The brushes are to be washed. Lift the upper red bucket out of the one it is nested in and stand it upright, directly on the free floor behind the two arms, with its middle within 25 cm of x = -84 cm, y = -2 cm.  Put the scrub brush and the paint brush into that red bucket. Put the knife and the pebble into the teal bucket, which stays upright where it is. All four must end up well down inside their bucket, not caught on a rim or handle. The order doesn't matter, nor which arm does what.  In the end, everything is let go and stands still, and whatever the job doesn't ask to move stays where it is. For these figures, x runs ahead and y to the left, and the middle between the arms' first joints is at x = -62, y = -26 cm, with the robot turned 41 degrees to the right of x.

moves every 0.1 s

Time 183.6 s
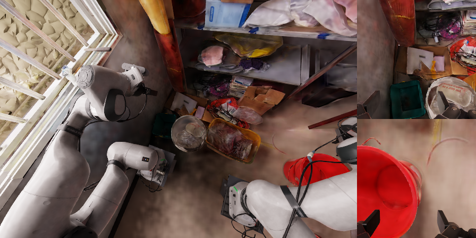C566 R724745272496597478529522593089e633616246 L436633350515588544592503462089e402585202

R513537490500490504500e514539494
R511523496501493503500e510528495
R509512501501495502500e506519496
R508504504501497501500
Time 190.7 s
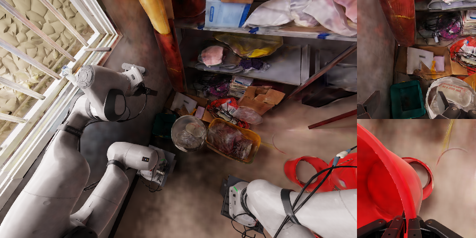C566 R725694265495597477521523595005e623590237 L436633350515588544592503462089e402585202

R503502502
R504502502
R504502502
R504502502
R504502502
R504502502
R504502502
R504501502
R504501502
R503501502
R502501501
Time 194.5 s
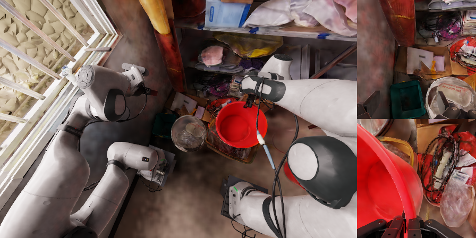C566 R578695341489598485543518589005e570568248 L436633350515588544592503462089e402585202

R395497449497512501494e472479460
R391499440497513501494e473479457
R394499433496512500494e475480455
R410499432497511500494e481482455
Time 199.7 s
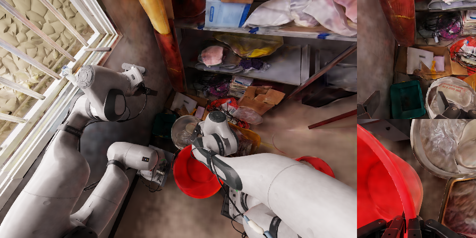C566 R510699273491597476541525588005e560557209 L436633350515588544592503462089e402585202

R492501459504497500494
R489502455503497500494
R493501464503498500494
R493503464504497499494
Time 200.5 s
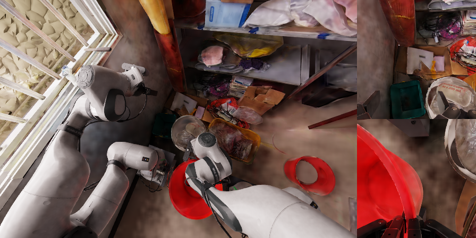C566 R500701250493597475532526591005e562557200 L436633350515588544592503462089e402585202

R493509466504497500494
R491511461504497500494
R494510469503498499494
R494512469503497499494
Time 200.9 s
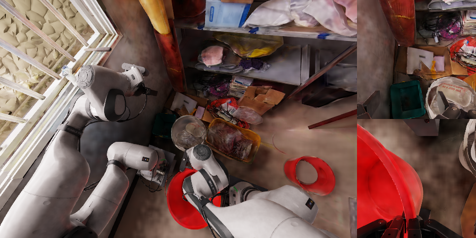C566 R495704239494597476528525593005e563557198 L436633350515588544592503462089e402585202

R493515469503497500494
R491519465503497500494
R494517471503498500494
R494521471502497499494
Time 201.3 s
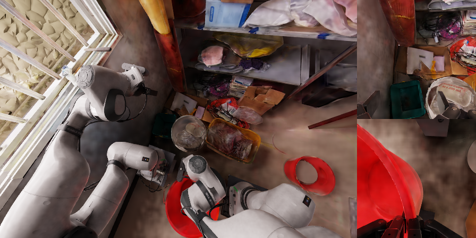C566 R491707229494597476523525594005e561557198 L436633350515588544592503462089e402585202

R492524472502497499494
R490528469502497499494
R492525475502498499494
R490528475501497499494
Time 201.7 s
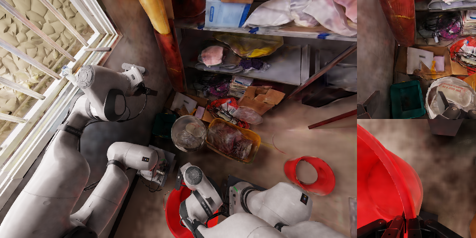C566 R488713220496597477519524595005e555558202 L436633350515588544592503462089e402585202

R488531475501497500494
R485535473501497500494
R488530477
R488534479500498500494
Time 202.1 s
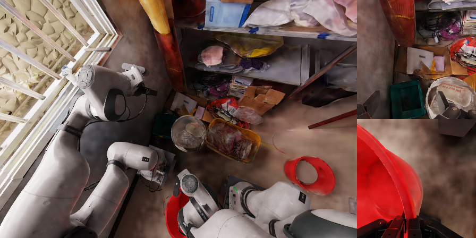C566 R484721212497597477515523596005e544560209 L436633350515588544592503462089e402585202

R488538480500498500494
R487542479
R490536483500498500494
R490540484
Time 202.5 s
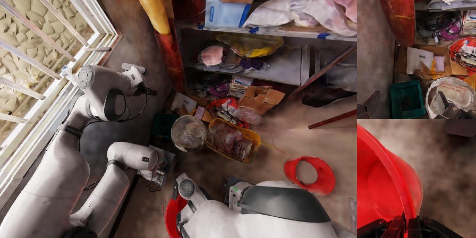C566 R481731206498597477514523596005e530566217 L436633350515588544592503462089e402585202

R489543486501498500494
R488547487501497501494
R491540490501497501494
R492543493501497501494
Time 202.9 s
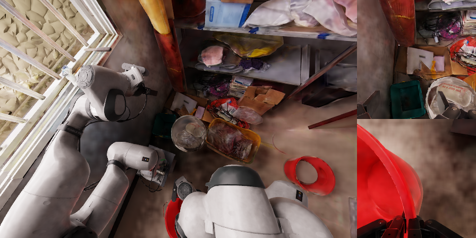C566 R478742201498597476513524596005e516576225 L436633350515588544592503462089e402585202

R491545496501497501494
R490549497501496501494
R492541498501496501494
R492544499501496501494
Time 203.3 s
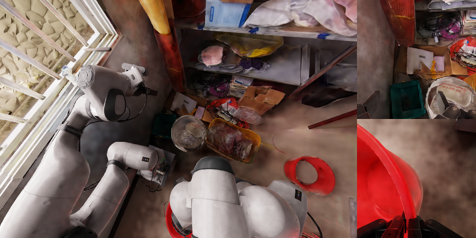C566 R476754200499597476513524596005e505588230 L436633350515588544592503462089e402585202

R492545500501496502494
R491549501502496502494
R493541501502496502494
R493543501502496502494
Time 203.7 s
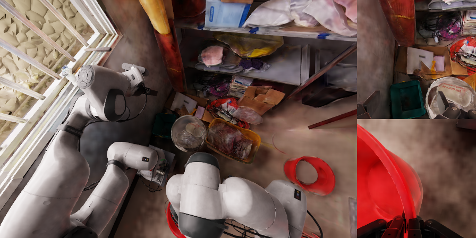C566 R474766200499597476513524596005e498601234 L436633350515588544592503462089e402585202

R493544501501496502494
R492547502501497502494
R493539503501497502494
R493541503502497502494
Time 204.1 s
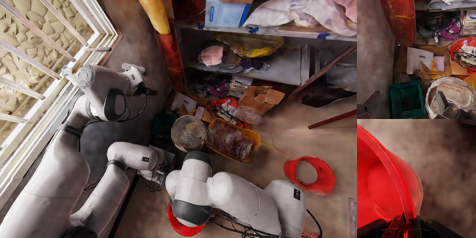C566 R473779200500597476513524596005e493613236 L436633350515588544592503462089e402585202

R492542502502496503494
R491546502502496503494
R492538501501496503494
R494536501501497502494
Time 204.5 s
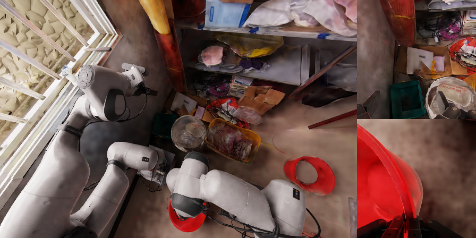C566 R471791201500597476513524596005e490625237 L436633350515588544592503462089e402585202

R495533500501497502494
R496522500501497503540
R497513499501496503540
R498506499502496502540
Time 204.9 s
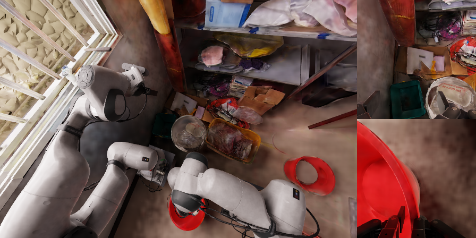C566 R471797201500597476513524596022e489632237 L436633350515588544592503462089e402585202

R498502500502496502532
R498500501502496502523
R500499502502497502513
R501500502502497502500
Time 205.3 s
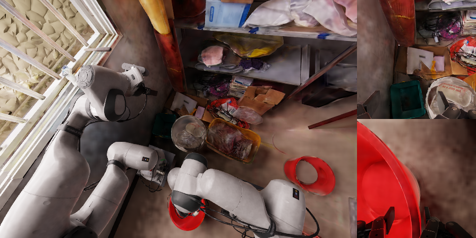C566 R470797200499597477511523597049e489632237 L436633350515588544592503462089e402585202

R502500502
R504500500
R504499500
R502498500
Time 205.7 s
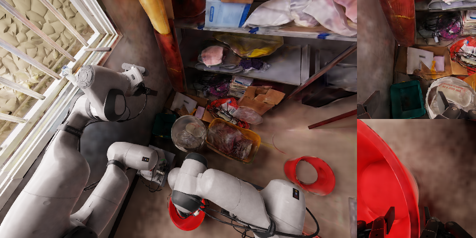C566 R470798201498597478509522597049e489633237 L436633350515588544592503462089e402585202

hold
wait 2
R500482504
R501465508
R503442513
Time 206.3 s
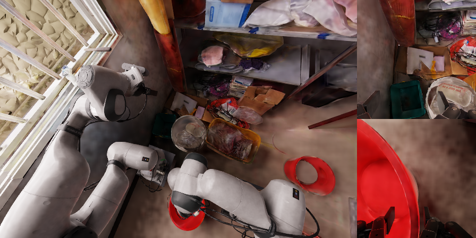C566 R470796201498598478508522597049e489631237 L436633350515588544592503462089e402585202

R505424518
R511412521498502499500
R513430514497503498500
R518428514497503497500
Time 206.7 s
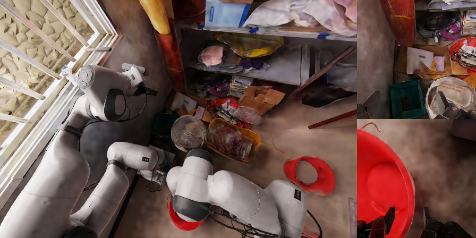C566 R470776208496598480506520598049e495610238 L436633350515588544592503462089e402585202

R522427514497503497500
R524420515497503497500
R524413518497503497500
R520432513498503497500
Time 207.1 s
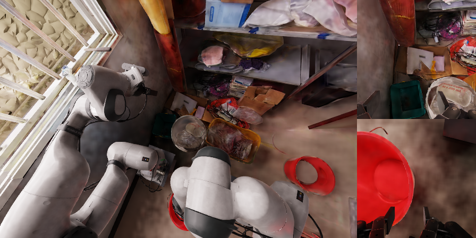C566 R474758214497598479506521597049e506591236 L436633350515588544592503462089e402585202

R521430514498503498500
R522428514498503498500
R524420516498504498500
R519436514499504499500
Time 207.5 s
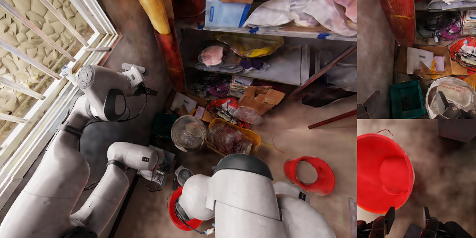C566 R478740219498597478506522597049e521574229 L436633350515588544592503462089e402585202

R515455508499504499500
R511475501499503499500
R508489496498503498500
R505495495498503498500
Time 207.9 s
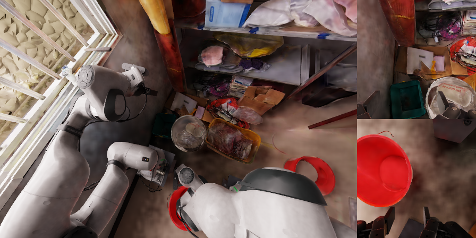C566 R481732221498598479507521598049e530566223 L436633350515588544592503462089e402585202

R503497495497503498500
R501496496498503499500
R500496498
R499497499
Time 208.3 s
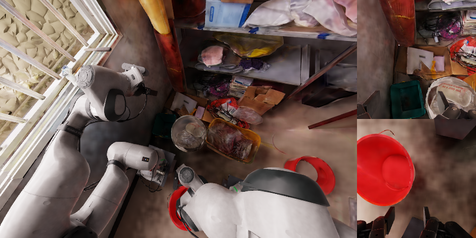C566 R482732220499597477509523597049e531566223 L436633350515588544592503462089e402585202

R499498500
hold
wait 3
R500500503e500500501
R500498513501501500500e502499501
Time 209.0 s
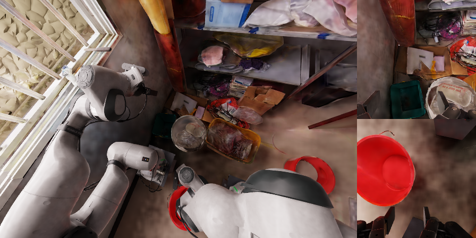C566 R482731220498597477510523597049e532565222 L436633350515588544592503462089e402585202

R500496527502503501500e505498503
R501493545503504501500e509497504
R503490563503505501500e513496506
R507485579504506501500e517495507
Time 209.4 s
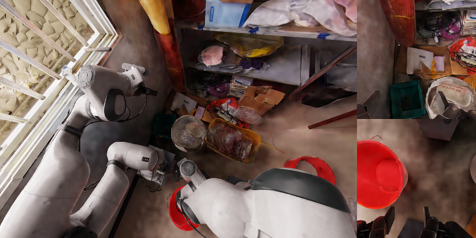C566 R483729232496598480517520597049e535564223 L436633350515588544592503462089e402585202

R513481592505507501500e521494508
R521476601506508501500e525493508
R533472606506509501500e529492507
R545468608506510501500e532492505
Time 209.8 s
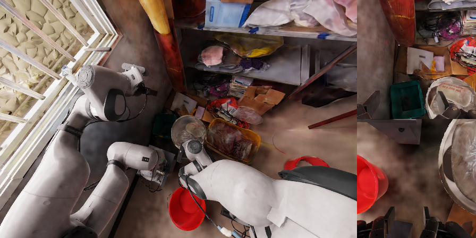C566 R490722261493599487529515595049e542562225 L436633350515588544592503462089e402585202

R559464608506510500500e535492503
R573461604506511499500e538492501
R586460597505512499500e540493498
R597461587505512499500e541494495
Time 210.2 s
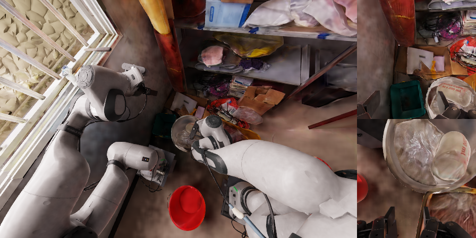C566 R512711292491599494544510590049e554560225 L436633350515588544592503462089e402585202

R606462575504512498500e541495494
R610465560503512498500e542496492
R611469545502512498500e542498491
R610473533501512498500e540499489
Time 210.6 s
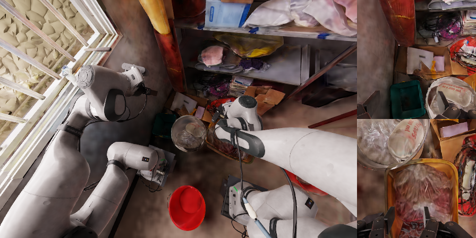C566 R546701309491600498558507581049e567558221 L436633350515588544592503462089e402585202

R604478521500511498500e537500488
R594482511499509498500e532501488
R582486504499507498500e526502490
R569490501499505497500e521502492
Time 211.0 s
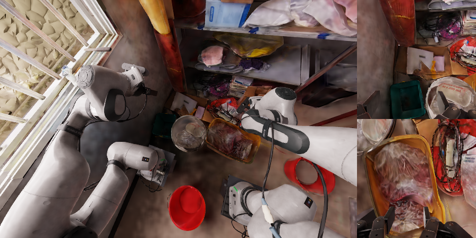C566 R572696311490600498568508573049e577558217 L436633350515588544592503462089e402585202

R555493500499503497500e515502494
R540495501499501497500e509501498
R524496504500499497500e504501501
R514497506500497497500
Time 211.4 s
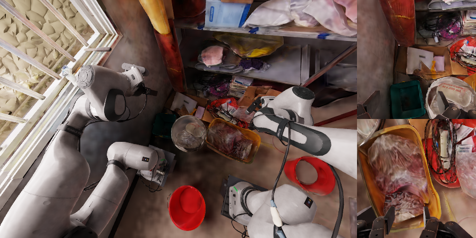C566 R584695309489599498573509568049e581559214 L436633350515588544592503462089e402585202

R510498507500496496500
R510498507500496496500
R510498507500496496500
R510498507500496496500
R509499506500497497500
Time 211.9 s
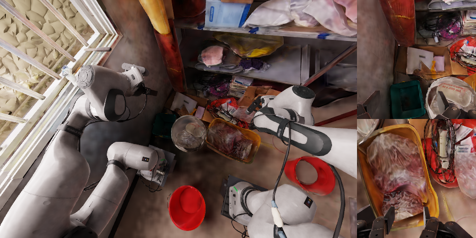C566 R585694310491600498572508569049e581559214 L436633350515588544592503462089e402585202

R507500505500498498500
R505501503
R504502501
R502502500
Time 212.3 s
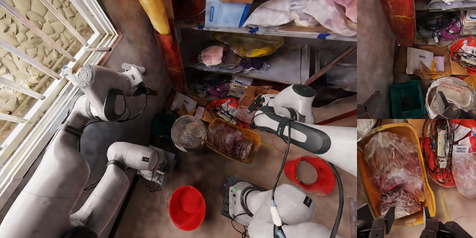C566 R586694311492600498571507570049e581559215 L436633350515588544592503462089e402585202

hold
hold
hold
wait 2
L493492497498495498500
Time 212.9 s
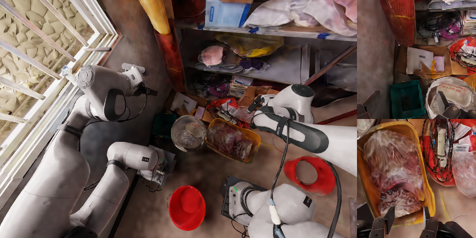C566 R587694311493600497571507570049e580559216 L436633350515588544593503462089e402585202

L487484494496490497500
L478473489494482495500
L471464485492478494500
L468459483491475493488
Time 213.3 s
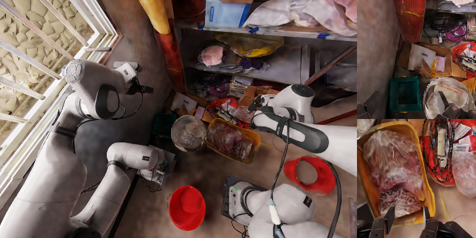C566 R587694311493600497571507570049e580559216 L430627347512590542597497477088e406585201

L468457482491474493488
L469458483491473493490
L470459483491472493500
L471459484491472493500
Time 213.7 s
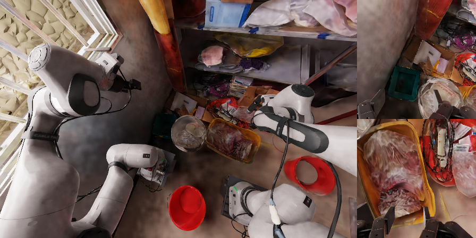C566 R587694311493600497571507570049e580559216 L420615342508592538599490504077e413585201

L471460485491472494500
L471460486491472494500
L471460487490472495500
L471459488490472495493
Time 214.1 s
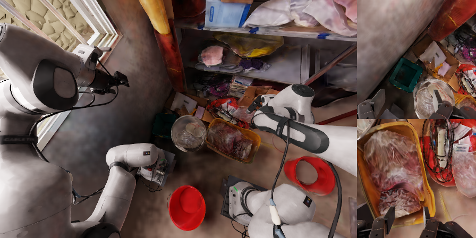C566 R587694311493600498571507570049e580559216 L410604337504594533594485531077e420582203

L470458489491472496493
L467456491491471497494
L464454493491471497500
L459449496491471499500
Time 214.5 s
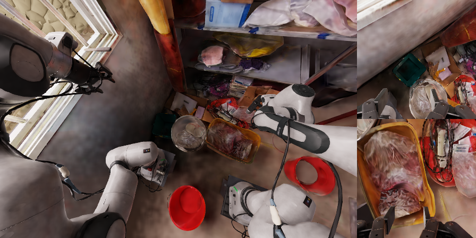C566 R587694311493600498571507570049e581559216 L401593333500596528581483556070e425577209

L454445500490471500500
L449440506490472501490
L446437512489473502490
L443435518490474503492
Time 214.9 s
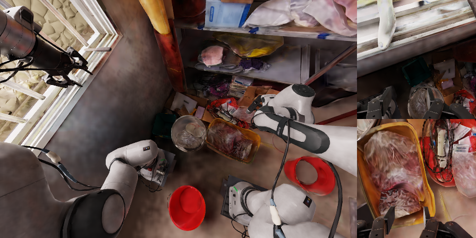C566 R587694311492600498571507570049e581559216 L388577333493598521563488577060e427568223

L442434522490476503500
L441434526490478504500
L441434527490479504500
L457451522493485503500
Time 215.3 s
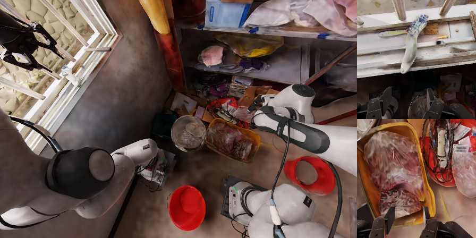C566 R587694311492600498571507570049e581559216 L372560338486598511546497589060e423559243

L473468516495490501500
L486481509497494500500
L493487502498496500500
L495490498
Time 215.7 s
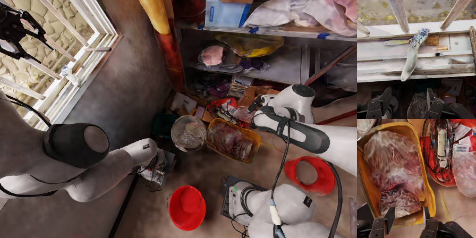C566 R587694311492600498571507570049e581559216 L368556342485599507542499591060e418557255

L496492496
L496495498
L497498500
L498501502
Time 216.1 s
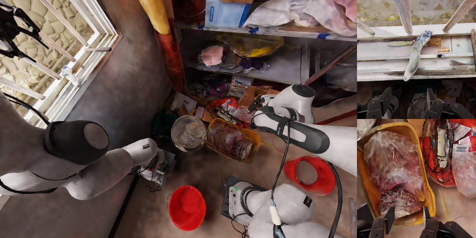C566 R587694311492600498571507570049e581559216 L367553341484599507540500592060e418557257

L499502502
L500502501
hold
hold
